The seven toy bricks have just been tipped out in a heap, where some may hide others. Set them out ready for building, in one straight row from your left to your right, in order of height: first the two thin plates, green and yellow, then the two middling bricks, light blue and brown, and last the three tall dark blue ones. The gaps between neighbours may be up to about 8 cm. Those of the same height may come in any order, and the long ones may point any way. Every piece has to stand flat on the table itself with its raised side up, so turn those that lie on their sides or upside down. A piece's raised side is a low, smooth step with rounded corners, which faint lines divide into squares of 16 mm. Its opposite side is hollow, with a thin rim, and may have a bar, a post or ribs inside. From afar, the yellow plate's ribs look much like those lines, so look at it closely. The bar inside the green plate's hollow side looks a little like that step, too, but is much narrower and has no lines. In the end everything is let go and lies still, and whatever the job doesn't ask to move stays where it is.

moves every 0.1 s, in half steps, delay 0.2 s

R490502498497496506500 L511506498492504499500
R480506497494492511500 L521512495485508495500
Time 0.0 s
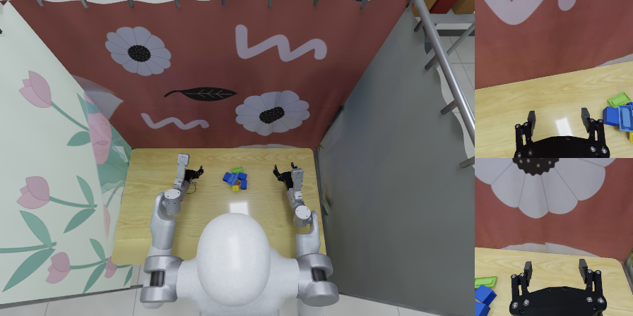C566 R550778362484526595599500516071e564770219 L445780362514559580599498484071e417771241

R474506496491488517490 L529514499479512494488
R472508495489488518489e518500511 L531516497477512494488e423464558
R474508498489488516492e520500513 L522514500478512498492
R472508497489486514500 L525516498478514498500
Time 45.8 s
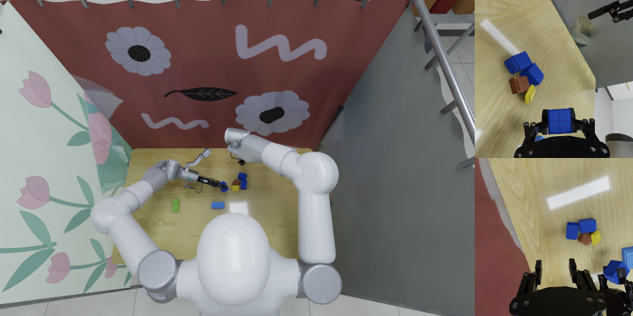C566 R508775372514598516488518402041e549675311 L482799342586549487531427439031e394721295

R577472549523454471500e548482492 L517518460550532514490
R566480541518458479500 L519516461551530513490e481498481
R564480541518460479500 L519518459551530513490e481502479
R550482531513470482500 L521520459549530510490
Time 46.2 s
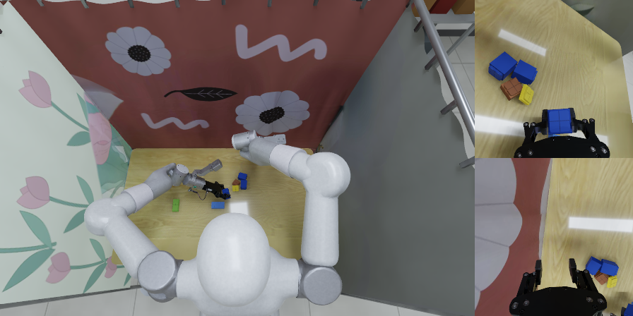C566 R522770383523589538525532409041e554670309 L485805334577563489521460411031e391718293

R534488518508482487500 L521522459549530512490
R515494509505492495500e516500499 L520530467537522510490
R506498503e514504502 L521536473527516507490
L515540482514510502490
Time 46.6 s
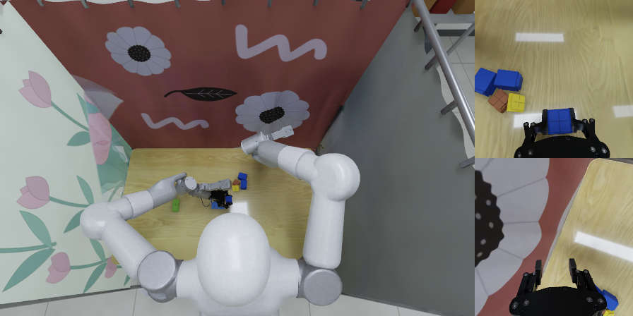C566 R530767388525584549542536417041e557667307 L489810328569572498504494400031e390719291

L513538486
L505526497
L503514496
L502506498
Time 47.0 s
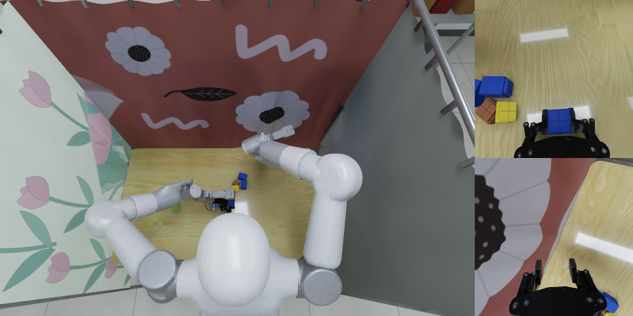C566 R530767388525584549542536417041e559667307 L491817326569573500500500400031e391721292

hold
hold
hold
hold
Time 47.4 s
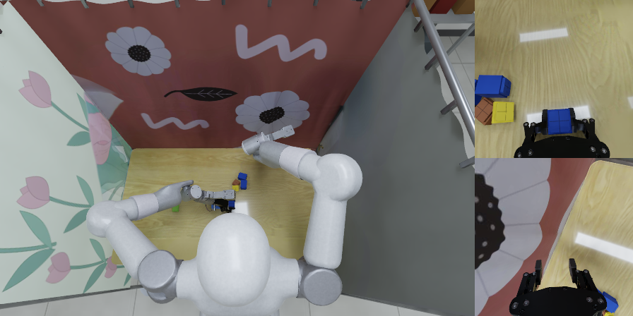C566 R530767388525584549542536417041e559667307 L491818326569573500500500400031e392722293

L500500500500500500514
L500500500500500500514
L500500500500500500512
hold
hold
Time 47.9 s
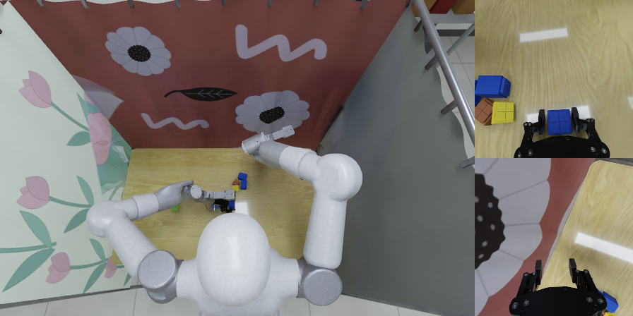C566 R530767388525584549542536417041e559667307 L491818325569573500500500400044e392722293

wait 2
L496490499
L492482501
L484460501
L477444502
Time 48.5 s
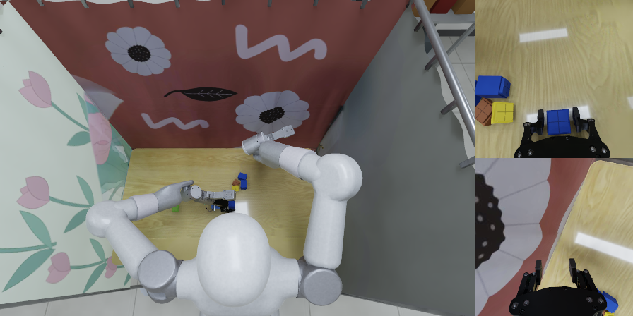C566 R530767388525584549542536417041e559667307 L491816325569573500500500400044e391721292

L479432505
L483430505
L491442505
L495458505
